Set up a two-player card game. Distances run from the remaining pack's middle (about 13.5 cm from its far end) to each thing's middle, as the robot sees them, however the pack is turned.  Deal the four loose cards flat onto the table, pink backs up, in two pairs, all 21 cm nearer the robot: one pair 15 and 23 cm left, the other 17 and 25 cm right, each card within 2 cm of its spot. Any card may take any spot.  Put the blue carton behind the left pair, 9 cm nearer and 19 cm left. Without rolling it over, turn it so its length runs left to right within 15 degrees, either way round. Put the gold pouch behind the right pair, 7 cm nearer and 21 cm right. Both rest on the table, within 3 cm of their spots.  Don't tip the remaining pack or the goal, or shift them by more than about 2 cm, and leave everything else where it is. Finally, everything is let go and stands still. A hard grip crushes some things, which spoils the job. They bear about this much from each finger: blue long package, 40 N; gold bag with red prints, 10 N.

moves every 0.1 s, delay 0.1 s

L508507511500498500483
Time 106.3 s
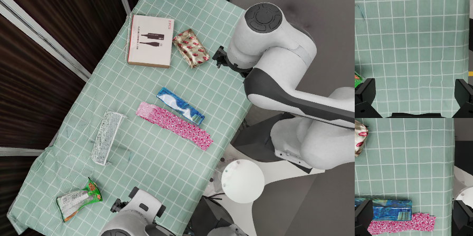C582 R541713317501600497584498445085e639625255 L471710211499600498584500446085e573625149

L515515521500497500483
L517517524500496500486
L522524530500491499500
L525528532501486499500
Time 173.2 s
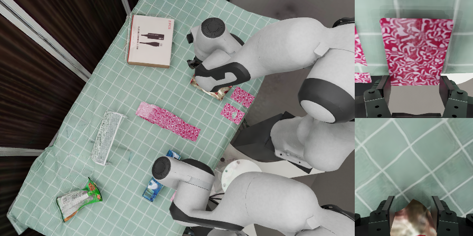C582 R523774345499600501593501535039e579626293 L521779224541588476552499585052e566632209

R500480506 L493502504
R500483505 L497500503
R500485505 Le508505503
R501486504 L502499500e506503501
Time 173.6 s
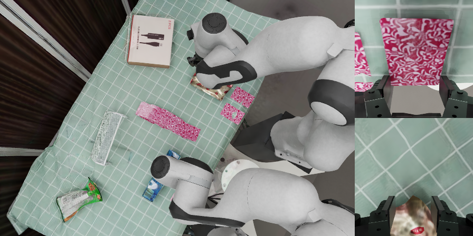C582 R523770346499600500594501535039e582624291 L518780225538589476553500585052e568634211

R501486504 L504499499
R500487504 L504499499
R500489504 L503498500500500499522
R500492504 L502498500501500499522
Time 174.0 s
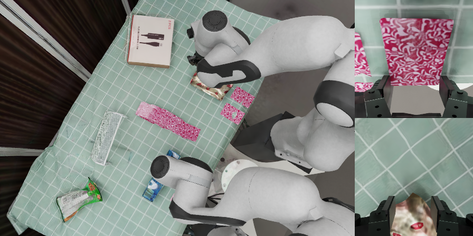C582 R523767346499600500594501535039e585623291 L518780225539589476552500585052e569635211

R501494504 L501499501501500500522
R501496504 L500499500501500500510
R501496504 L500499500
R500496504
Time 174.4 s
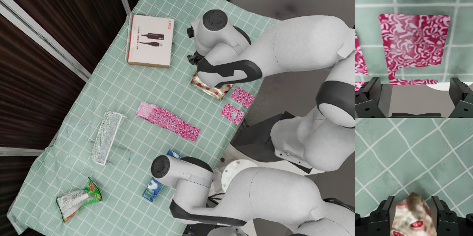C582 R523766346499600500594501535039e585623290 L519780225539589476553500585074e569635211

R499497503
R499498502
L501500498
L501500498
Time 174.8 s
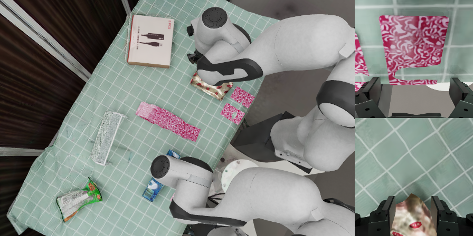C582 R523765347499600500594500535039e586623290 L518780225539589477553499585074e569635211

L501500498
L501500498
L501500498
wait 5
R503494495 L500489500
R506488490 L500478500
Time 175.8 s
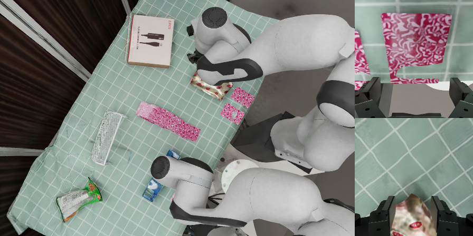C582 R523765347500600500594500535039e586622290 L518779225539589477552499585074e569634210

R509481485500500500540 L494466497500500501500
R512475480500500500540 L489459492500501502500
R513474477500500501540 L486459489
R514473475500500502533 L480462485500499506511
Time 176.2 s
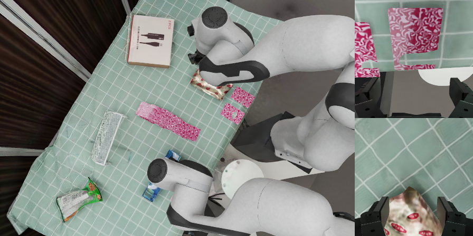C582 R525761346501600501594498535058e590621288 L516770225539590480553496585074e573632203

R515473474500500502522 L472465482500499509511e539512482
R515474474499500502510 L468467479500500512509
R514475474 L464467476500501514500
R514475474 L462466474501501515500
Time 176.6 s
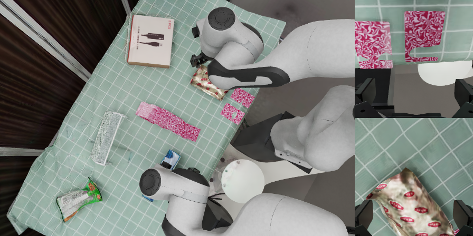C582 R528753341501600500594499535085e600618283 L510760223535593486551493586085e579632196

R513476475 L463466473501501515500
R513476474 L463466473502501515500
R512477475 L466468473501501514500
R511479477 L470471475500501512500
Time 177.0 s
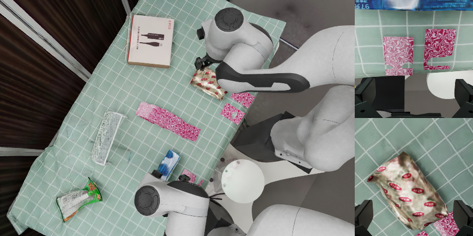C582 R531746335501600500594499535085e610617279 L499750219522597493552494585085e589637193

R510483481 L476477477499500509500
R509487484 L480481480498500507500
R508490486 L483484481497500505500
R506493488 L485486482496500504500e507511510
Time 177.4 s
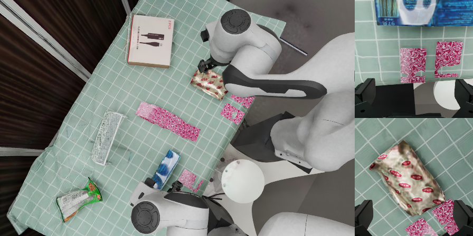C582 R534741331501600500594500535085e618617275 L492743216514599497553495585085e594641192

R505494489 L487488483496500503500e505510512
R505495490 L487489483496499502500
R505496491 L487489483496499502500
R505496491 L487489484496499502500
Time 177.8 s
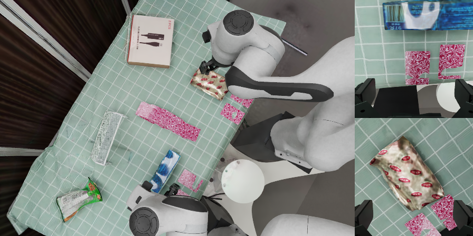C582 R535739330500600499594500535085e621618273 L490741214511599498554495584085e595642192

R505496491 L487489485496499502500
R504496492 L488489486495499502500
R504497493 L490491488495499501500
R503499494 L492492489495499501500
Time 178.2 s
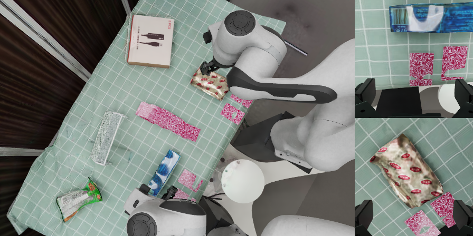C582 R535738329500600499594500535085e623618272 L488739213510599499553495584085e595642193

R503500494 L493493490495499501500e501507513
R503500494 L493493490495499501500e501507513
R503500494 L493493490495499501500
R503500496 L493494491495499501500
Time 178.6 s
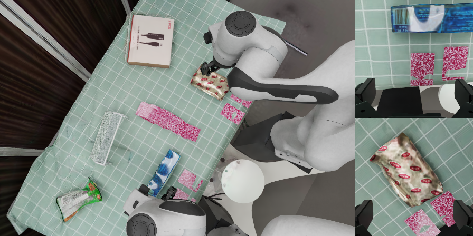C582 R535737328500600499594500535085e623618272 L488739212510599499553496585085e596642194

R502500498 L494495492495499501500
L496497495496500500500
L499500497
L500501499
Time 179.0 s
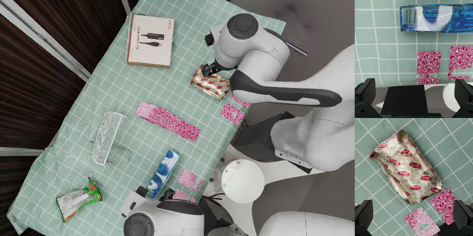C582 R536737327500600500594500535085e625618271 L486737210509599495553499585085e596644196

R498501501
R498501501
R498501501
hold
